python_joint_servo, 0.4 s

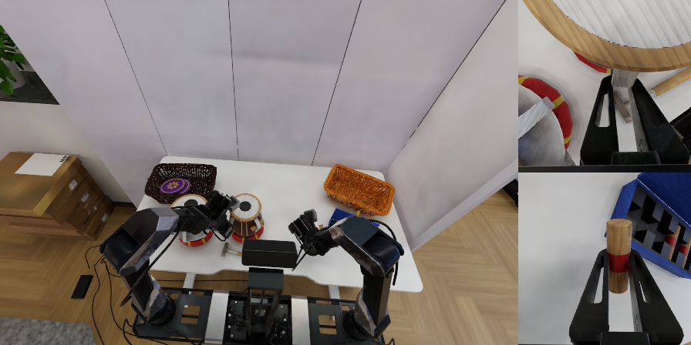R joints 41 112 -38 -1 -45 20, 298 -234 84, 62 -41 -67, 3 -84 54, 17. L joints -33 101 -48 7 -3 3, 280 131 129, 40 -31 -86, -63 -78 0, 15. Camera -130 13 928, 65 2 -76, 6 -100 2
right.servo_j([0.716, 1.954, -0.665, -0.011, -0.777, 0.345])
right.gripper.move(0.017)
left.servo_j([-0.574, 1.770, -0.832, 0.121, -0.049, 0.060])
left.gripper.move(0.015)

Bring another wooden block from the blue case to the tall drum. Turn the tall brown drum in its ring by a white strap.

right.servo_j([1.081, 2.087, -0.605, -0.242, -1.119, 0.146])
right.gripper.move(0.004)
left.servo_j([-0.795, 1.803, -0.886, 0.187, 0.214, -0.422])
left.gripper.move(0.000)
